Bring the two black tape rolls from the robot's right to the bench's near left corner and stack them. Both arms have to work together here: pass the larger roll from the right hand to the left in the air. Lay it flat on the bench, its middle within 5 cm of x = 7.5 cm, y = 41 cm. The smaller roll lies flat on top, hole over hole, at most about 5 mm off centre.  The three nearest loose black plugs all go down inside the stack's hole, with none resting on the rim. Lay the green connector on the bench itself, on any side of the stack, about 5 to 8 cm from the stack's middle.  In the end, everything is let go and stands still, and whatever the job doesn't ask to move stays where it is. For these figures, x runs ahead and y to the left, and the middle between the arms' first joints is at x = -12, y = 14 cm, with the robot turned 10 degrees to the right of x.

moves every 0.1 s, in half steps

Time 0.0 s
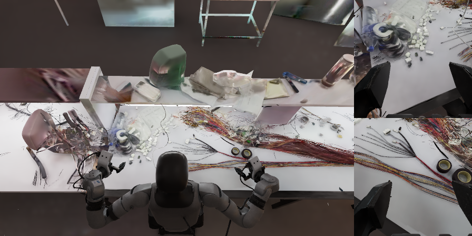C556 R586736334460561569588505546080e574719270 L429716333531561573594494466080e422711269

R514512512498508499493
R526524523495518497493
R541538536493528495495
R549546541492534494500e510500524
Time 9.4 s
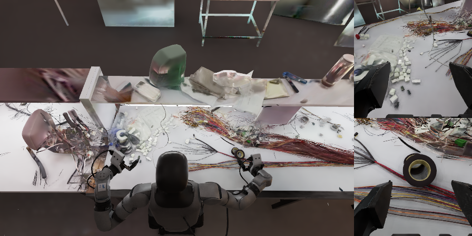C556 R600760353475553581597513521079e573728289 L447716341557530577580500440080e427723267

R485536546497502498500
R485542546494500498500
R486536534494500498500
R487530525
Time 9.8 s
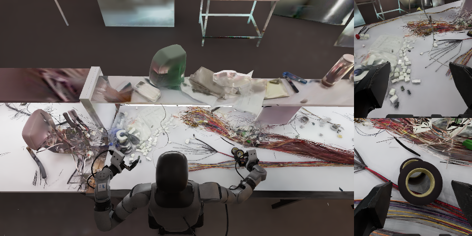C556 R598765360476555580597513520079e572730295 L447716341557530576580500440080e427723267

R491520516
R493512514
R495508507498498499460
R494504505500498500460
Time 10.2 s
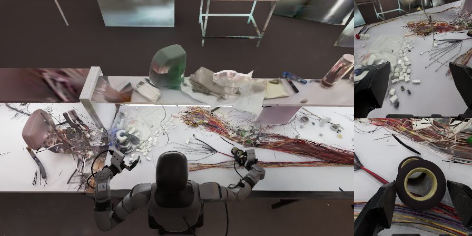C556 R598767361476555580597513520064e572730297 L447716341557530576580500440080e427723267

R494502505500498500460
R494502505500498500460
R494500505500498500460
R494500505500498500460
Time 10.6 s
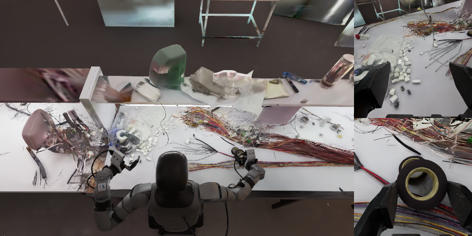C556 R598767361476555580597513520061e572730297 L447716341557530576580500440080e427723267

R491472503499494509490 L510502502506504499500
R486442500499490516490 L520502506509510497500
R471420500501484527490 L531502512515514496500e505516506
R460414502503482531490 L534502514515516496500e504516508
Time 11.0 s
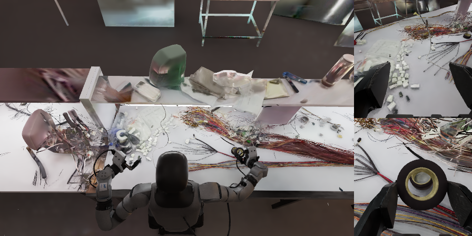C556 R595759361466554577594522526061e574727297 L451716342562524575577502436080e427725268

R463432501502486528490 L531502512512514496500
R450442502502486528490 L533502513515516496500
R436446502503482531490 L535504512518516495500
R446456501503486527490 L529504510514514497500
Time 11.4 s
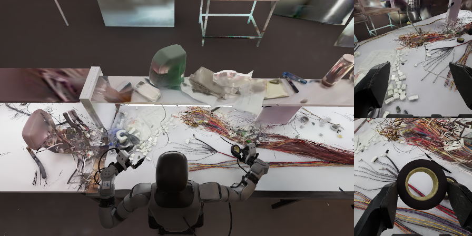C556 R586751361450547573586538534061e575725297 L456716344568515571571505430080e428728271

R442462499502486528490 L532504510512514496500
R435464499501484530490e506494492 L536502511514518497500
R442468499502484526490e506492492 L529502510512514496500
R438468498501484527490 L529504510514514497500
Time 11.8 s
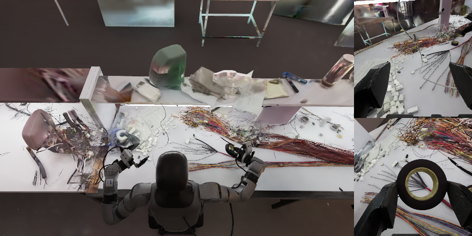C556 R576746361438539568576551540061e575725296 L461716346575509566565509425080e429732274

R430466500503482531490 L534504511515516496500
R440470500502486526490 L530502509515514496500e501510516
R435468499502484528490 L533504508512516496500e500510517
R430462500502482533490 L538502509515518496500
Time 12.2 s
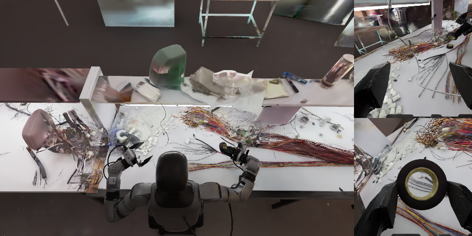C556 R565742361427528562563562546061e575726296 L466717348580502560559514420080e430734277

R440468500501484527490e498502503 L532498510515514496500
R438466498501484527490e498502503 L533502508515514496500
R432464497501482530490 L538502509517518497500
R441468498502486528490 L533500508514516497500
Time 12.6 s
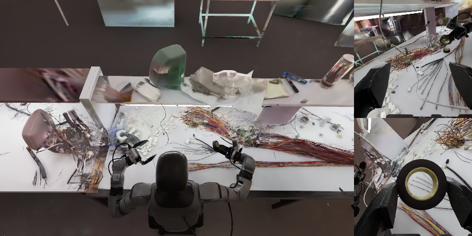C556 R554737361418516555548572551061e573728298 L471717350585495552552520417080e432738282

R438466498502484528490 L535502509514516497500
R432464499501484530490 L538502509515518496500
R441466498501484527490 L534500507515516496500
R439466497501484527490 L537502506515516496500
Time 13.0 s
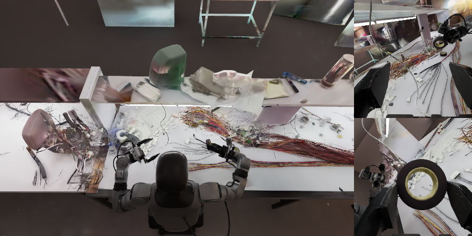C556 R544733361412503548532578554061e570731300 L476717352589489544546525415080e434741287

R433464495501482530490 L539500507518518495500
R439468497502484528490 L534498507515516496500
R440466495502484528490 L535500505516516499500
R435464496501482530490 L540498506517518497500
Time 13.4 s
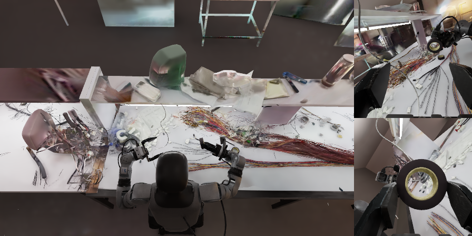C556 R533729361409488541514582555061e566735303 L481718354592483536540530413080e437743292

R442466496502484528490e480514515 L535496505517516497500
R440464495502482528490e478512514 L537498506517518497500
R433462495502482533490 L540498506518520495500
R442468496500484529490 L535496505515516496500
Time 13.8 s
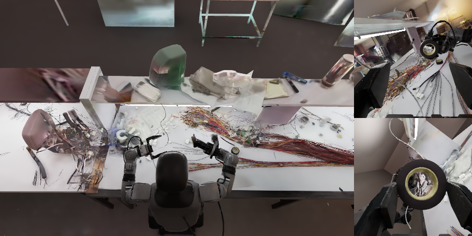C556 R522724361409473532495583556061e560738306 L486718356594478526533537413080e441745299

R443468495501484527490 L537498503515516496500
R445468496502484526490 L537496503517516497500
R441466493502482528490e469510517 L537494503518518495500
R463476494502488518490e489502509 L527496499513512499500
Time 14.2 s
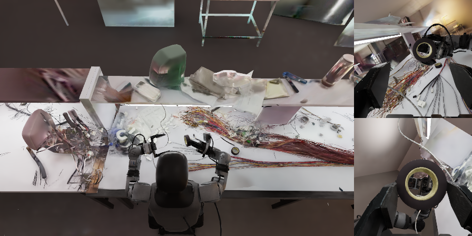C556 R513720360411462525480581555061e554740309 L490719357595474518528542413080e444746304

R469480496500490517490 L517494497509508501500
R471478497501490516490 L512492494506506502500
R470478498500490517490 L511490495506504499500
R473480496503492514490 L511488495506504499500
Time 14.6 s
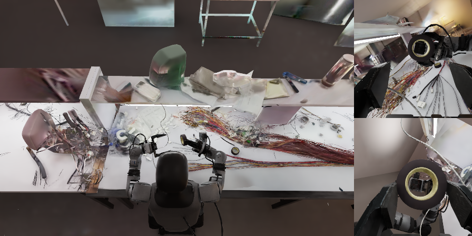C556 R508718360413456522473580553061e552741310 L491719357595474516527542413080e445746305

R478482497501492513490 L511488495506504499500
R481484496502494511490 L508490496504504501500
R482484497502494511490 L505494496
R483484496502494511490 L504496498
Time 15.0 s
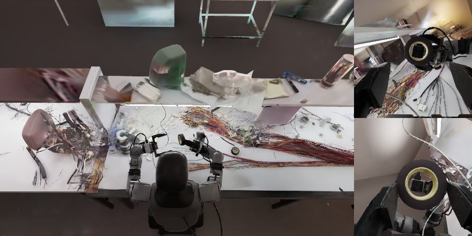C556 R506717360415452520468579553061e550741311 L492718357595474515525544414080e445746305

R483484496502494511490
R485484497503494509490
R488486496503494507490
R492488497501496506490
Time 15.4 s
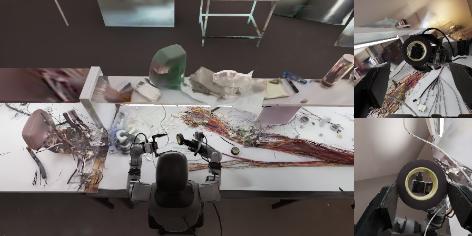C556 R504716360416450519466578552061e549742311 L492718357595474514525544414080e445746305

R495490497501496506490
R495490497501496506490
R496488495502496504490
R496488495504496505490
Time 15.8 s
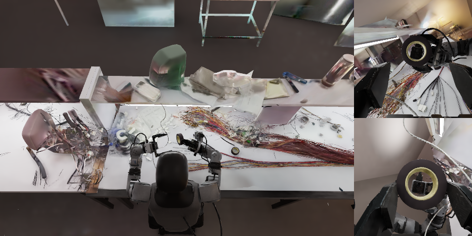C556 R504716360416449519465578552061e548742312 L492718357595474514525544414080e445746305

R496490495
R498494496
hold
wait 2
L524494504
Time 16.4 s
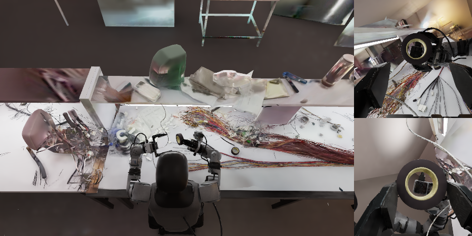C556 R503715360417448517463577552061e548742312 L492718357595474514525544414080e446746306

L548488509
L564482513
L569484513
L554490510
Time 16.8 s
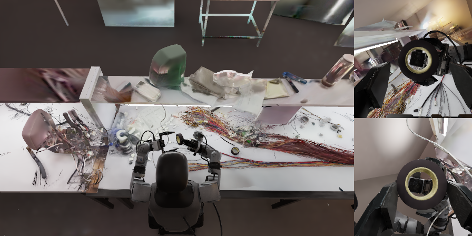C556 R503715360417448517463577552061e548742312 L502714359595473514525545414080e449746309

L538496509
L523498506
L514498505
L508500503500498500460
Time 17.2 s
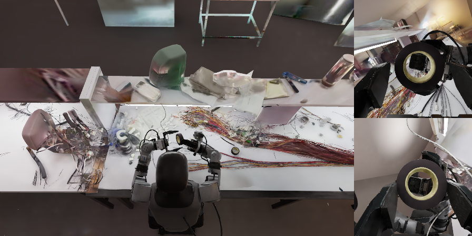C556 R503715360417448517463577552061e548742312 L506714360596474514525545414074e451746311

L503498502500498500460
L502498501500500500460
L500500500500500500460
L500500500500500500460
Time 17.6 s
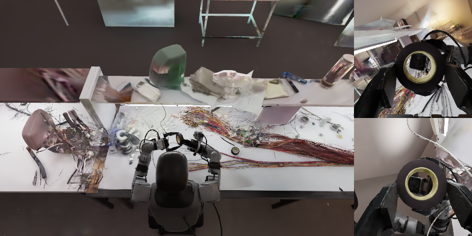C556 R503715360417447517463576553061e548742312 L507714360596474514525545414061e452746311

L500500500498500499460
R499500502498500499519
R499502502498500499519
R500500500498500499517
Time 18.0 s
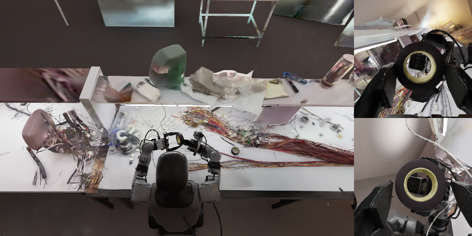C556 R503715360416448517463577552078e548741312 L507714360596475514525544414061e452746311

hold
hold
hold
hold
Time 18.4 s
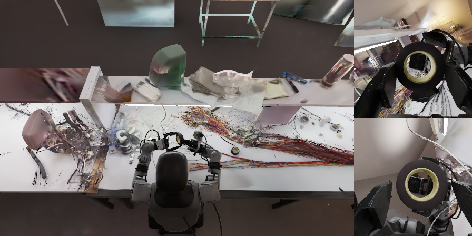C556 R503715360416448517463577552079e549741312 L507714360596474514525544414061e451746311

R527518497 L472506495
R550534491 L445514491
R542534495499502497500 L450510492
R543532498496508488500 L445504489494494508490
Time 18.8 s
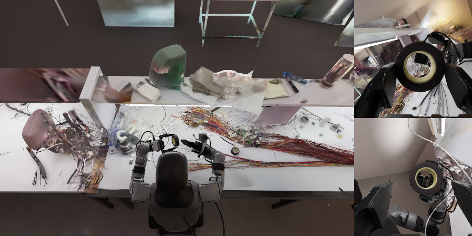C556 R510719359416449518464577553079e553740309 L500716358596475515525543413061e448746308

R552530499496512478500 L435504482487490515490
R560530498495514475500 L430504478485488519490
R557524498498516472488 L429498475483488517490
R558524501496518468488 L426498473481486521490
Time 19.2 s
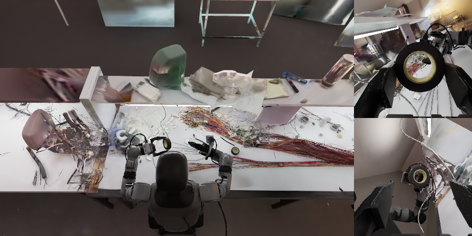C556 R520724358411462526480583552072e560738306 L488718354596488524526537411061e438743301

R547520503497516473492 L437498478482488519490
R548518504497516473500 L437494478482486519490
R554522503496518471500 L428496477481484521490
R551520504496516471500 L436498480485486519490
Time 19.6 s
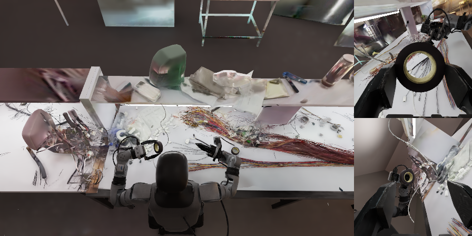C556 R528727358409478534499586551067e566735302 L478718350595503531529529409061e430737293

R551520504496518471500e536472476 L433496481483486517490
R557522505496520468500e537468475 L427498479481484521490
R551516504497516473500 L435500482482486519490
R549514503498516474500 L433500481484484520490
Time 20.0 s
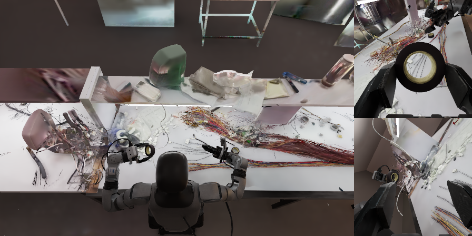C556 R536731358410495542518586548067e571730299 L467719346592517536533522408061e425731286

R560518505496520471500 L425504478481482524490
R555516504498518472500 L435504482484484520490
R557518505499518470500 L432506482484484520490
R564522506497522466500 L427516479480482522490
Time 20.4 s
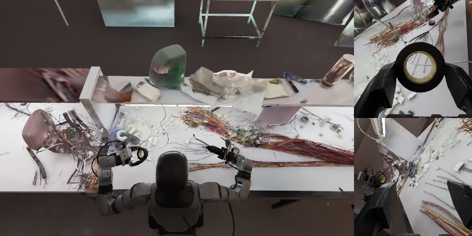C556 R544734358414511550535583543067e574727296 L458721342586532540537515408061e423726281

R555516504498518472500 L436516483482484522490
R558516504499518470500 L435522484484482523490e491460467
R567520505497522466500 L433530481479482527490e493454464
R558516504498518472500 L443524485484484523490
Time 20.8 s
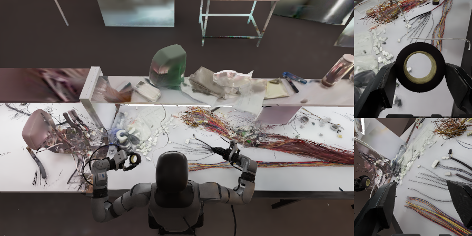C556 R553738358422526557553577537067e576723293 L448727338577548541543508410061e422719275

R559514507499518470500 L446526487487484523490
R565516504497520466500 L444542483483484525490
R561516503497520469500 L448540484484484523490e501464474
R558512504499518470500 L453548484484484523490e501464474
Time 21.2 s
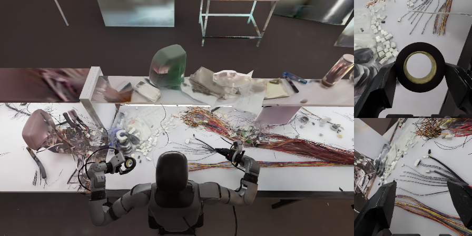C556 R561741358432539562567568530067e578721291 L442734334568561540549503413061e422716271

R561514503499518470500 L457554485484484523490
R564514503497518469500 L459556489485486521490
R564514503497520469500 L460566484482484522490
R565512504498520467500 L461574483481484524490
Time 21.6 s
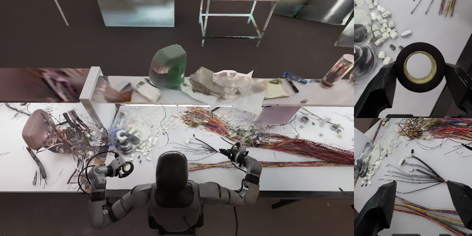C556 R569744358444550566579557523067e578720290 L437744332558571539555501416061e423713268

R565514501498520467500 L460578480480484525490e501482491
R567512502497518466500 L462578478480486525490e498482496
R567514502497520466500 L462580478479486524490
R565514501497520466500 L459578482480486525490
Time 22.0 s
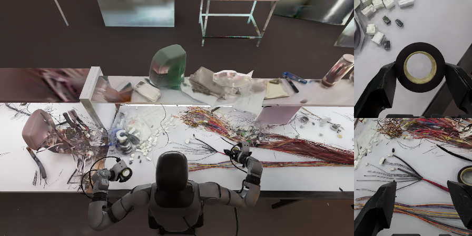C556 R577747359460560569589544514067e579719289 L433757328546582534561498421061e423712267

R569522499496522463500 L467552484485490519490
R573526500497524459500 L475524490492494512490
R556518500497518469500 L481506496497496508490
R547522499497518469500 L482502497498496506490
